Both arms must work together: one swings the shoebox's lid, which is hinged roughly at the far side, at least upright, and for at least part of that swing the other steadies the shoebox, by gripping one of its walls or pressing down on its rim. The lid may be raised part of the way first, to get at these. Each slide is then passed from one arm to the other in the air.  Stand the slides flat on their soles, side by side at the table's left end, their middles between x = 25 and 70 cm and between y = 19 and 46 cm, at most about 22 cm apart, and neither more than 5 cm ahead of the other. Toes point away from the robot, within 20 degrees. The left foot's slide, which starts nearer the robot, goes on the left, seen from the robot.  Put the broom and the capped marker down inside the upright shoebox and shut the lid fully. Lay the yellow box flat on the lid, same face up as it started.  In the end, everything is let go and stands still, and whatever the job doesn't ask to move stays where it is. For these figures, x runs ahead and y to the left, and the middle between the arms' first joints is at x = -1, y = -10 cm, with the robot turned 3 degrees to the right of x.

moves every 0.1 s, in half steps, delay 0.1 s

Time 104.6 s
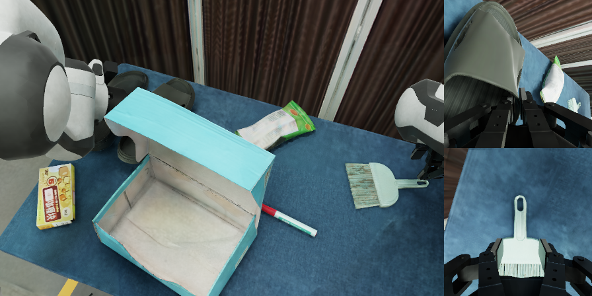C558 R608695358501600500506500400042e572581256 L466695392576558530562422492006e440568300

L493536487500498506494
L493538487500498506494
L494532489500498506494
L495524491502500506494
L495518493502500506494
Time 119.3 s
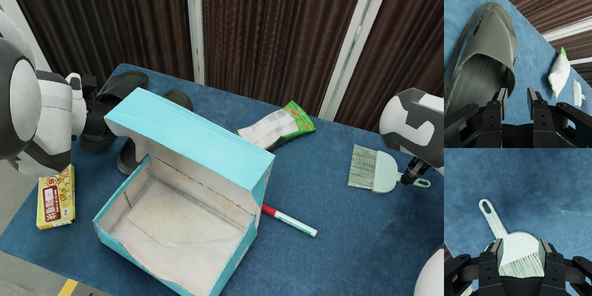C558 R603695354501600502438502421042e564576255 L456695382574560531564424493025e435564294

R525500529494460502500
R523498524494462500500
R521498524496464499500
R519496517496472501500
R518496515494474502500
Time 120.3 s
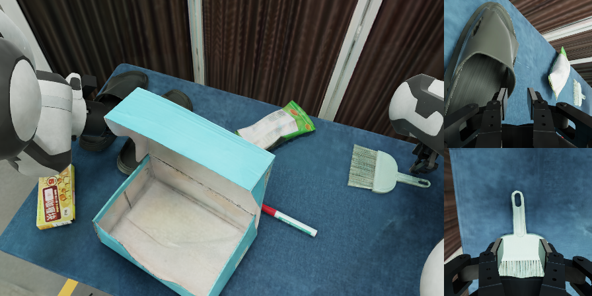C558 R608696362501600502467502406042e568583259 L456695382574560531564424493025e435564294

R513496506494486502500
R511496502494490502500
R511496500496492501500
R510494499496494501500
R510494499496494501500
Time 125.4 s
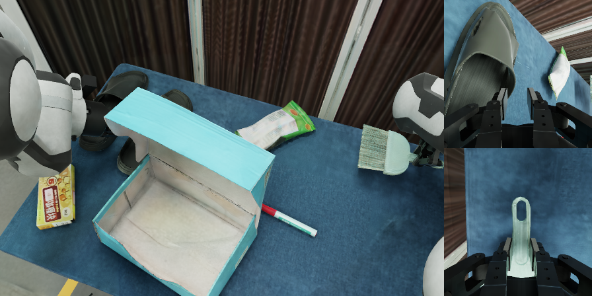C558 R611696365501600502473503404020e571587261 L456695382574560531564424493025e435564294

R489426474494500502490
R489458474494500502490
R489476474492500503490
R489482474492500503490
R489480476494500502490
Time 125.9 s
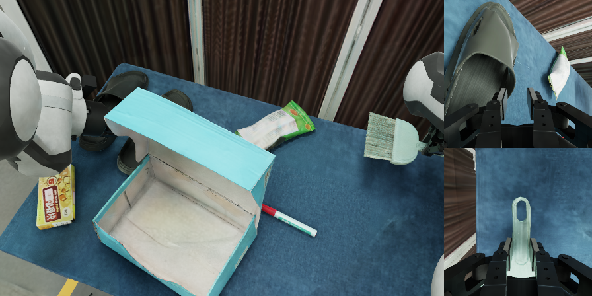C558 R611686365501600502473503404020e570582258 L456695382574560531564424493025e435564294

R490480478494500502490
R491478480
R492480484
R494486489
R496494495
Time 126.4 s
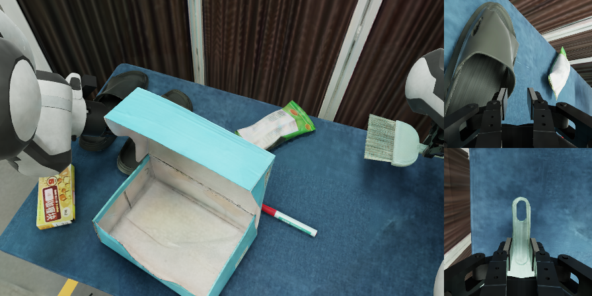C558 R610684362500600500473500404020e569580257 L456695382574560531564424493025e435564294

hold
R498506501
R499506503
R499504504
R500502506
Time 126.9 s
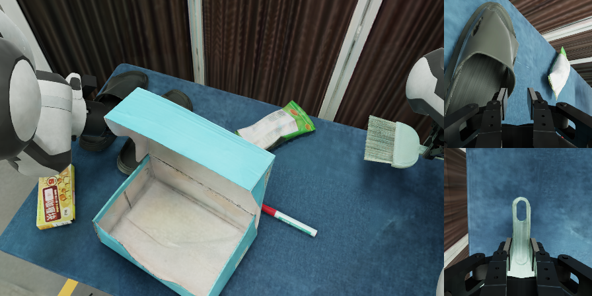C558 R609684361500600499473499404020e569579256 L456695382574560531564424493025e435564294

R501500508
R501500508
R503500508
R503500508
R505500507
R505500507
R487496481501502497490 L476500487496500508500
R471492455500502494490 L455500474490498514500
R467492448500502494490 L451498471490498514500
R457486426499504492490 L442494461485498518540
R450480414501504491490 L435492455482496521540
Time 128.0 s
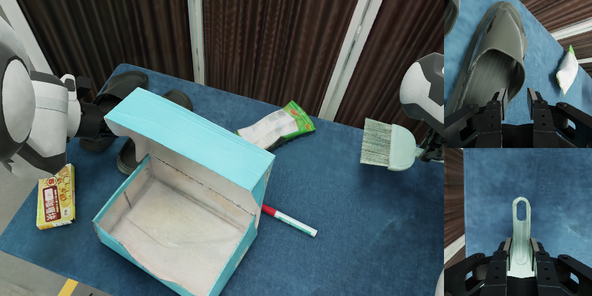C558 R606684358501600500474500403020e567575253 L449695379569565531570428495028e434562292

R446476400500506489490 L429492449479496524540
R456480412501506491490 L445492460483496517540
R455478408501506491490 L447492457483496517540
R453478404501506491490 L443498454481496519532
R449478397501506491490 L433500448479494524524
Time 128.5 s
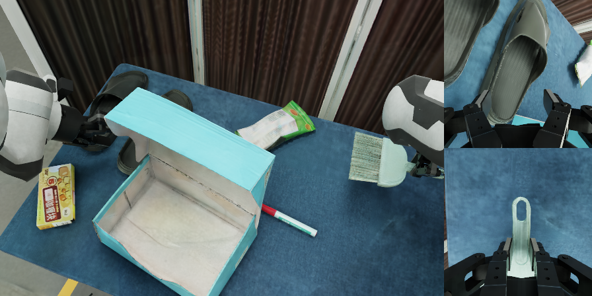C558 R598681348505600500474501404020e562567245 L438695373560575527578437502066e433559286

R457480414502504493490 L449500459483494519515
R456478412502504493490 L447500457483494519507
R455476408502504493490 L443502454482494521500
R452474400501506491490 L433506449481494524500
R460478417502504493490 L449502459485494518500
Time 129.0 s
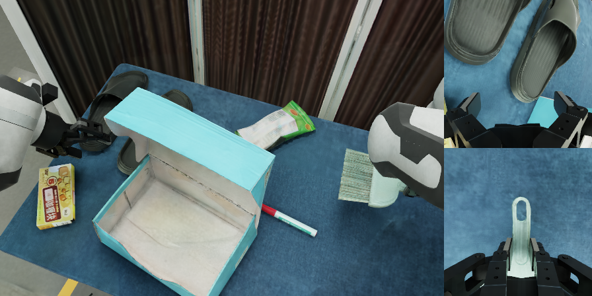C558 R591677335508600499473501404020e557559235 L427696365549585521585449510085e431556281

R457476415504504492490 L447504457483494519500
R456474412504504492490 L443508454482494521500
R451474405502504493490 L435512449481494524500
R459478419502504495490 L450510460485494518500
R454476419502504495490 L450512460485494518500
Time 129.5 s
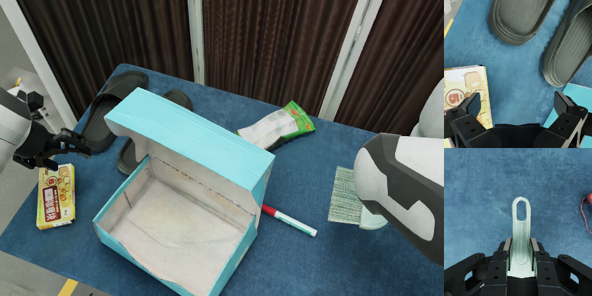C558 R582673321512599499473502404020e552553221 L415698356536592514591462517085e429555278

R451474416502504495490 L449514459486494520500
R446472407502504493490 L442518455485494522500
R455478421502504495490 L456514465487494517500
R453476417502504495490 L465510472488494515500
R450474412500504494490 L470508477489494512500
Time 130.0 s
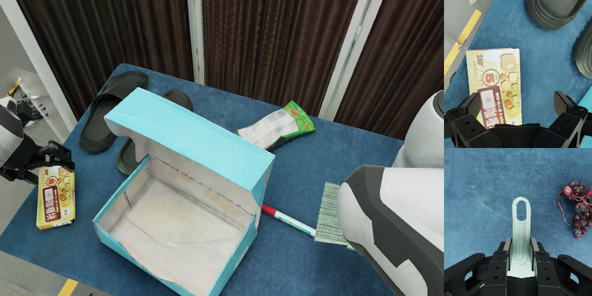C558 R575669310513599500472504404020e548549208 L406701349526596508594473521085e429554277

R445472405500506494490 L469508479492496513500
R454476419500504494490 L475506483493496511500
R452476417500504494490 L483504489494496506500
R448476414500506494490 L489502493495496504500
R440474409499506496490 L492500496495498504500
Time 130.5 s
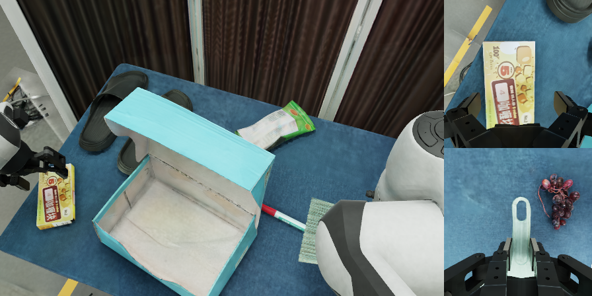C558 R566664300515599501472505404020e545549193 L403702347522597506595477522085e428554277

R451480422499506496490 L493500498495498504500
R443480425501506497490 L493500498495498504500
R437480425501508497490 L496500499
R427480420502508499490
R442486432501508497490
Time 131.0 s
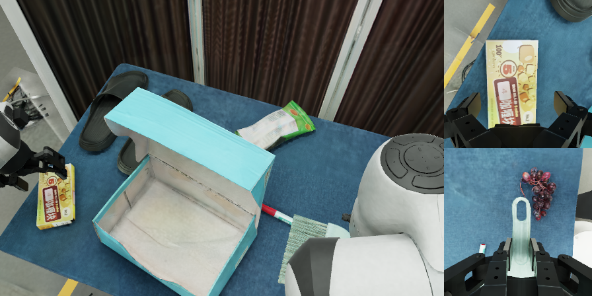C558 R556660291516599501472505404020e542550181 L402702346520598505595479523085e428554277

R436490438502508499490
R431494442502508499490
R419496444502510499490
R436498453502508499490
R432504463502510499490
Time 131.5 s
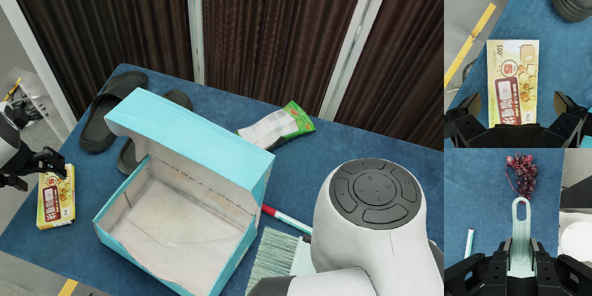C558 R543657283516599502470507405020e542553170 L402702346520598505595480524085e429554277

R429510472503512501490
R416514479503512501490
R434514481502510499490
R433520496503510501490
R429526510504512501490
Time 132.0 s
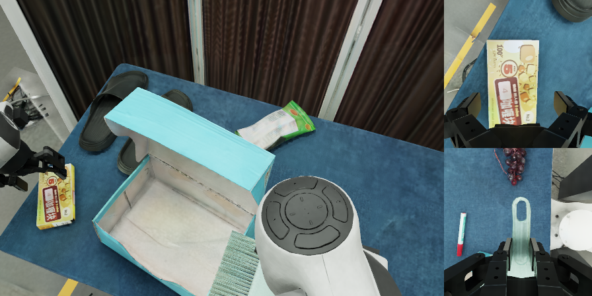C558 R529658280515599504467509406020e541554168 L402702346520598505595480524085e429554277

R419532522505512502490
R431530522503510503490
R430534529501510504490
R429538538501512504490
R419542546504512505490
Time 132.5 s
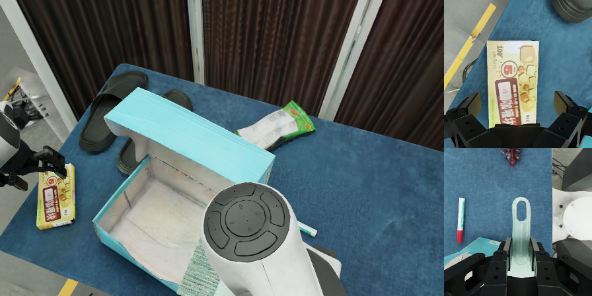C558 R516661284514599508464513408019e539552175 L402702347520598505595480524085e429554277

R434538536501512504490
R439542543501512504490
R442546550503512501490
R439548562504512501490
R452544551503510501490
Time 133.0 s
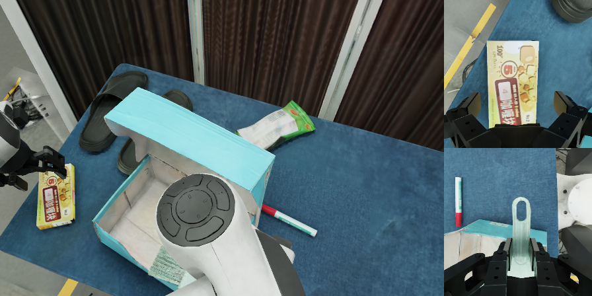C558 R504666291512599511460515410019e537550186 L402702347520598505595480524085e429554277

R449546554503510501490
R447548559503510503490
R439552566505510502490
R450544552503508503490
R450546552501510504490
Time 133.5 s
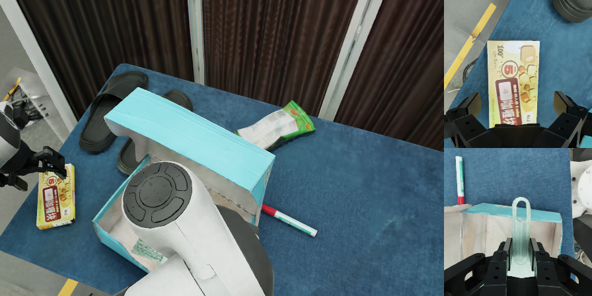C558 R495672300512598514457518412019e535549202 L402702347520598505595480524085e429554277

R453542548501510504490
R453540548503508503490
R456536543501508504490
R462534537501508504490
R473526526501506504490
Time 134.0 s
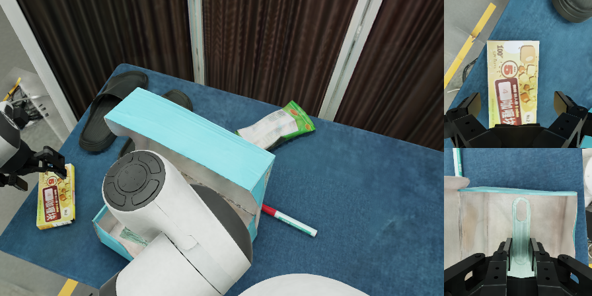C558 R487677307511598515454519413019e536551216 L402702347520598504595480524085e429554277

R476522521501506504490
R479520518
R481518517
R480518516
R478518514
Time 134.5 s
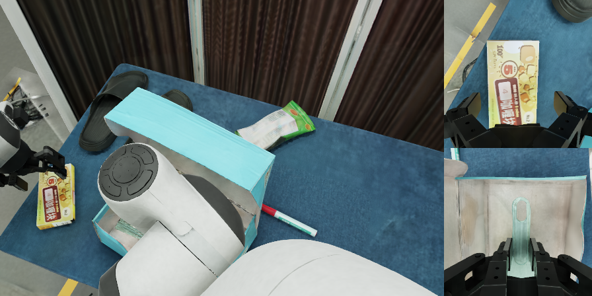C558 R484680311511598516452519414019e536553222 L402702347520598504595480524085e429554277

R478518514503504501490
R481516511
R485514505
R489512504
R492510503
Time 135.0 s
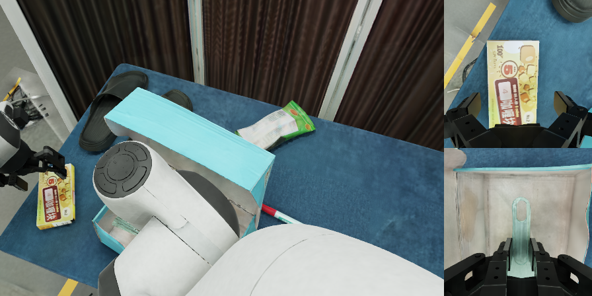C558 R482681313510598516452519415019e536555226 L402702347520598504595480524085e429554277

R492508503
R492508503
R494508500
R494506500
R497504499
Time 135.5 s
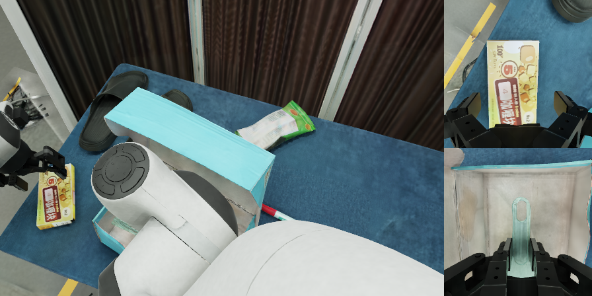C558 R482682313510598517451520415019e536555227 L402702347520598504595480524085e429554277

hold
hold
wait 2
R503528503
R506558506501500502490
R506556504
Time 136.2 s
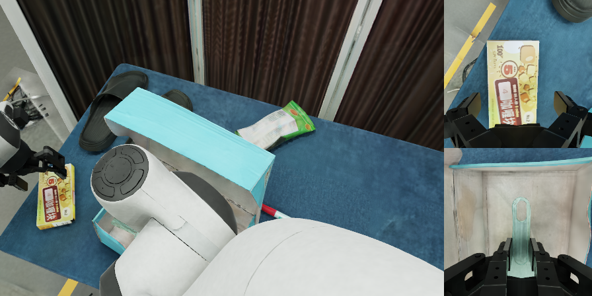C558 R481683314510598517451520415019e536556228 L402702347520598504595480524085e429554277

R510576505
R512584509
R510572509
R506572511
R503564514
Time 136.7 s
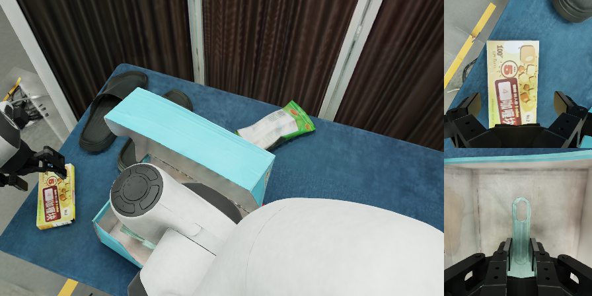C558 R483698314510598517451519415019e536561238 L402702347520598504595480524085e429554277

R502558516
R501544515
R503538514
R503532514
R503528514
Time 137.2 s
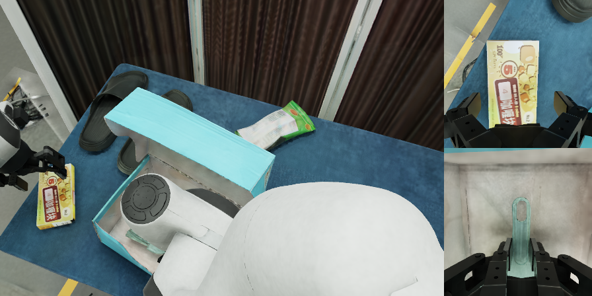C558 R484706316509598516450519415019e535565245 L402702347520598504595480524085e429554277

R504520511
R503518509
R503516509
R503518509
R504520511
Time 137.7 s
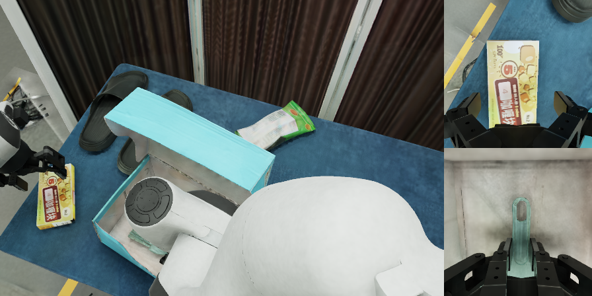C558 R484710316509598516450519415019e535567248 L402702347520598504595480524085e429554277

R503518509
R503512509
R503506508
R503502508
R503500508
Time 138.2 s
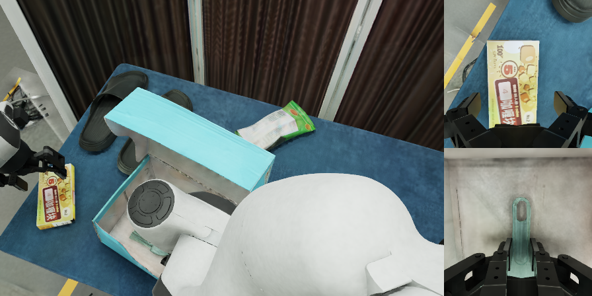C558 R484712317509598516450519415019e534569249 L402702347520598504595480524085e429554277

R503500508
R502500506
R501500504
hold
hold
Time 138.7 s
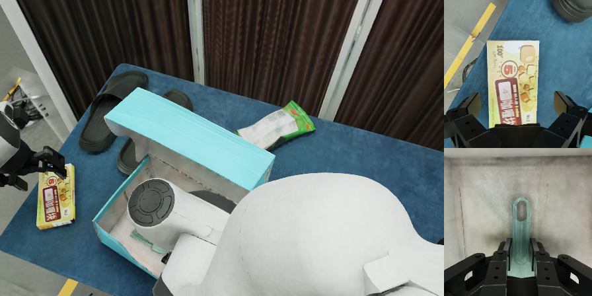C558 R484712318509598517450519415019e534569249 L402702347520598504595480524085e429554277

hold
hold
R500500500498500501518
R502502499497500499518
R498470494497500499518
R496438489497500499509
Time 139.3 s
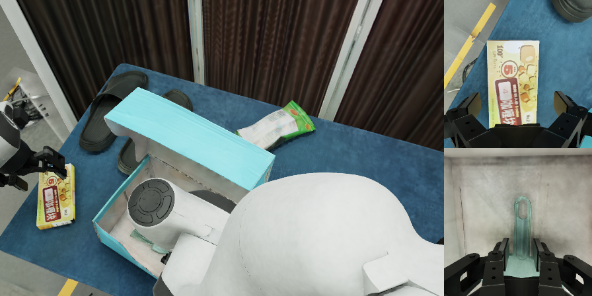C558 R484712318509598517450519415032e534568249 L402702347520598504595480524085e429554277

R493402481
R497374473
R507358466498498494500
R514356457497498492500
R529362439497496492500
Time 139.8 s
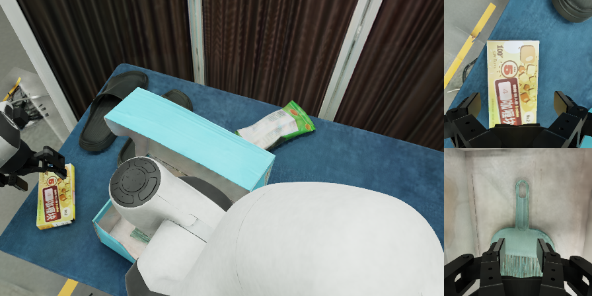C558 R478694318507598517448518416037e535561238 L402702347520598504595480524085e429554277

R539370425496494495500
R557382397495494498500
R575392378493492498500
R571426396494494496500
R585432391495492498500
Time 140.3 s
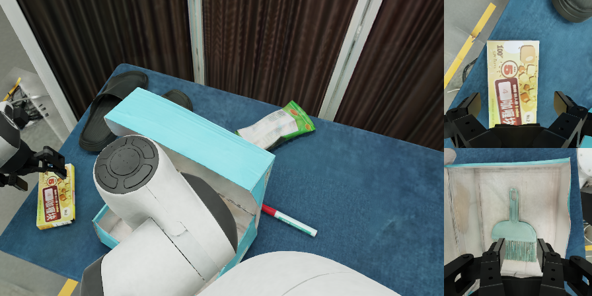C558 R480674308503599515449514415037e535552216 L402702347520598504595480524085e429554277

R593434384494492502500
R604444391493490505500
R609452402494490506500
R610462410494490508500
R581480429496492508500
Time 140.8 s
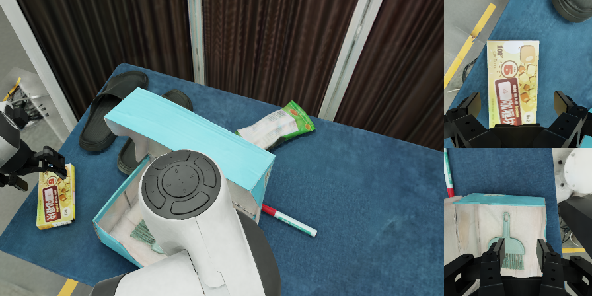C558 R495662294498599512451509413037e537549189 L402702347520598504595480524085e429554277

R579500448496492508500
R581518465495492510500
R592530474492492513500
R571528479493492511500
R566534494495494510500
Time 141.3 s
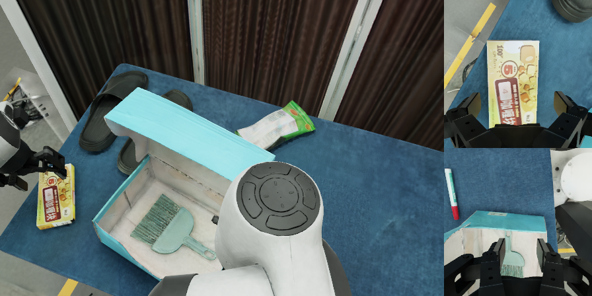C558 R509662291492599510453505412037e541550181 L402702347520598504595480524085e429554277

R560542508498494511500
R566552519498494511500
R557548516497494510500
R556554525496494508500
R552556533499494509500
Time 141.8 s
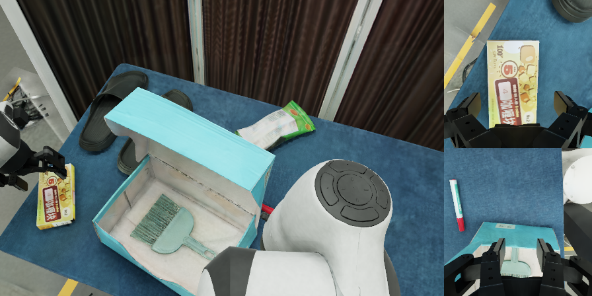C558 R520667294487599509454502411037e543549186 L402702347520598504595480524085e429554277

R553560543499494509500
R541548537498496507500
R541550543496496508500
R540550552498496507500
R545556560499496509500
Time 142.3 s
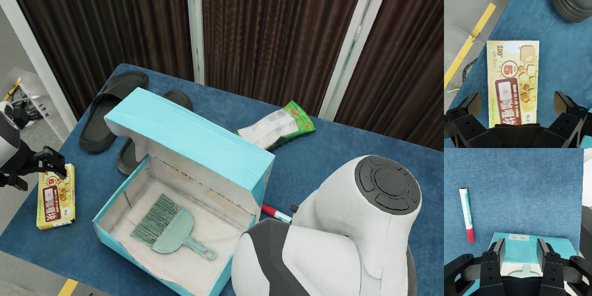C558 R529675301484598509454501411037e544549199 L402702347520598504595480524085e429554277

R536548547498496507500
R535550551498496507500
R533552558500496506500
R537554568500498506500
R528544554
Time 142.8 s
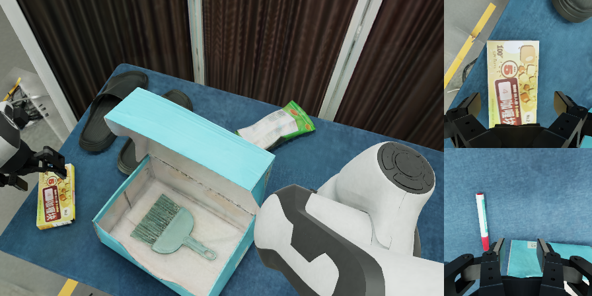C558 R537683313481598510454500411037e545551215 L402702347520598504595480524085e429554277

R526544555
R523540551
R520536550501498504500
R519532546
R514528540
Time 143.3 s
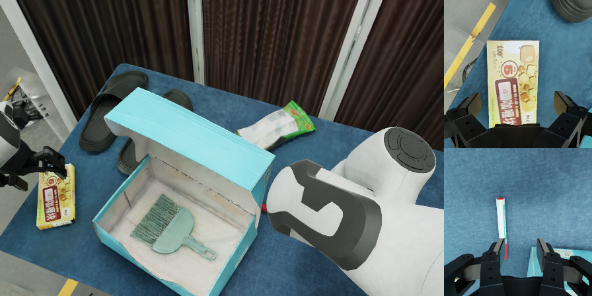C558 R542690322481598510453500412037e547554226 L402702347520598504595480524085e429554277

R509520526502496506500
R505516521502496506500
R506514517502496506500
R505512515
R505512515
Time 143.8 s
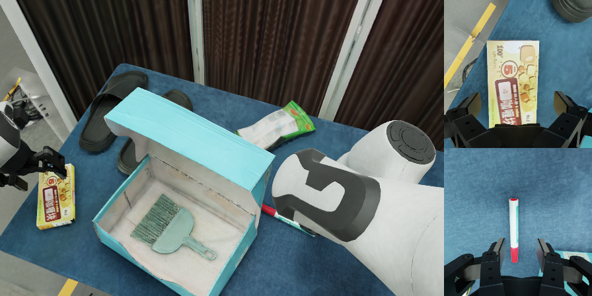C558 R544692326480598510453500412037e547557232 L402702347520598504595480524085e429554277

R503512516
R503514516501498504500
R502512512
R501508508
R499506503
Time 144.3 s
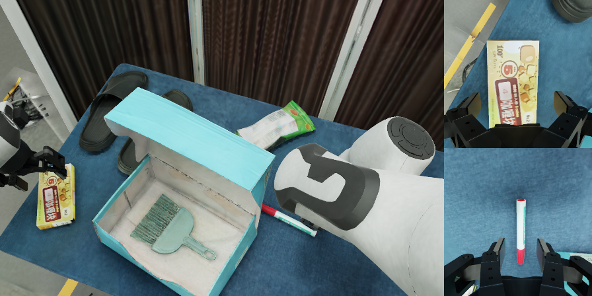C558 R545694329480597510453500412037e548558235 L402702347520598504595480524085e429554277

hold
hold
hold
hold
hold
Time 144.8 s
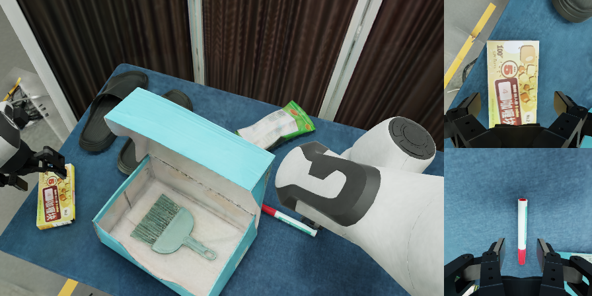C558 R545694330479597511453500412037e548558235 L402702347520598504595480524085e429554277

R497500497
R495500498
hold
hold
hold
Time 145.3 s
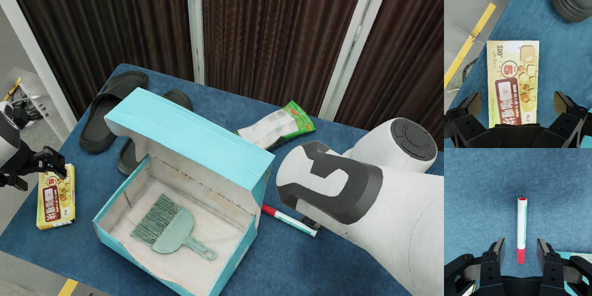C558 R545695330478597511454500411037e548559236 L402702347520598504595480524085e429554277

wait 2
R501520497505500507500
R499540498510500516500
R499562498512500523500
R503576497512500523500
R504564499510498516500
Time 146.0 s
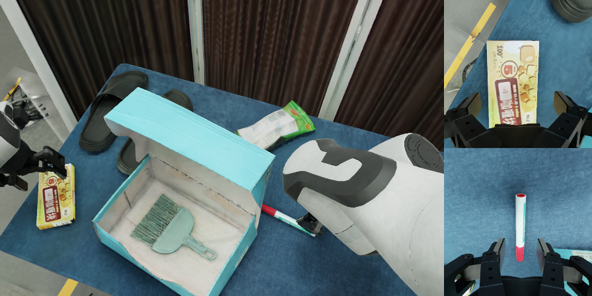C558 R544699329469594515453499412037e550560238 L402702347520598505595480524085e429554277

R498556505507498508500
R490544514506498504500
R484536521
R486524520
R490522519
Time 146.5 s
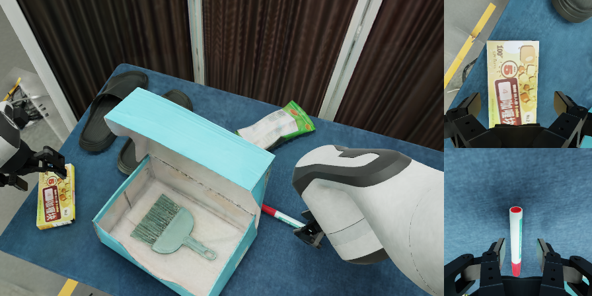C558 R543709328463591518454499411037e554565245 L402702347520598505595480524085e429554277

R493520517
R495520517
R495522517
R495522515
R495522515
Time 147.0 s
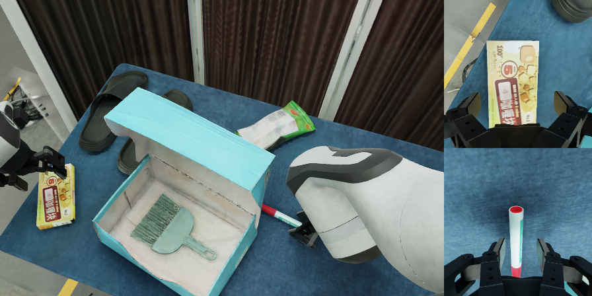C558 R541712329463591518454499411037e555567248 L402702347520598505595480524085e429554277

R496518514
R498512513
R500508513
R502504512
R502502512
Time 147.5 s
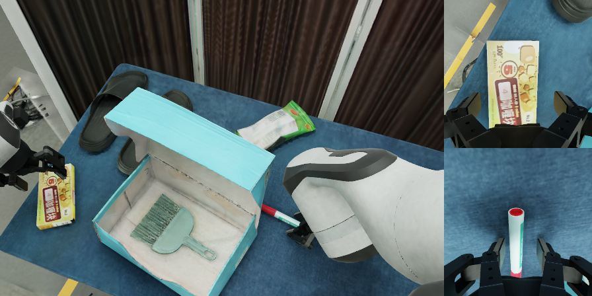C558 R541715330463591518454499411037e555569250 L402702347520598505595480524085e429554277

R501502508
R500502506
hold
hold
hold
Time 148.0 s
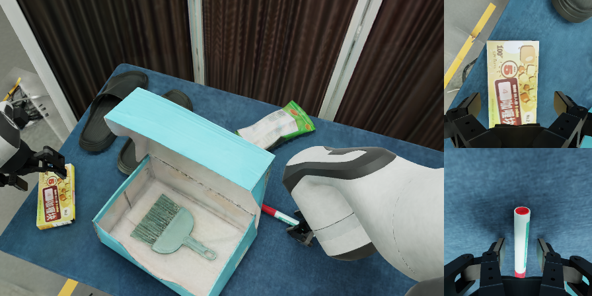C558 R541715331463591519454500411037e555569250 L402702347520598505595480524085e429554277

hold
R499500498500500500463
R499500498500500500463
R499502498500500500467
R501498496500500500476
R502498493500500500485
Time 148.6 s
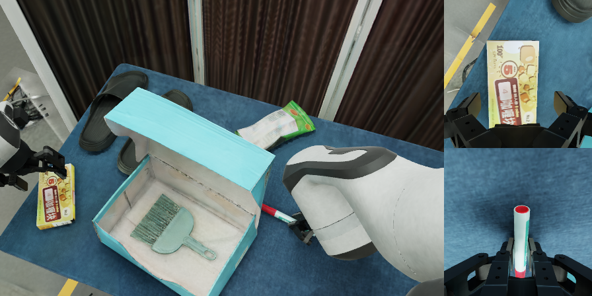C558 R541714332463591519454500411014e555569250 L402702347520598505595480524085e429554277

R502498493500500500485
R502498493500500500485
R502498493
R502498493
R500498494
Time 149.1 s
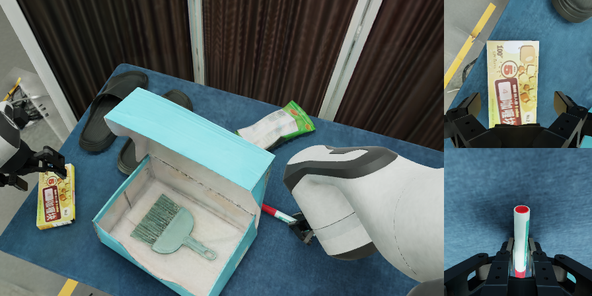C558 R541714332463591519454500411014e555569250 L402702347520598505595480524085e429554277

R500498494
R507482489
R512466487
R519448483
R523432481
R532406476
R535386468
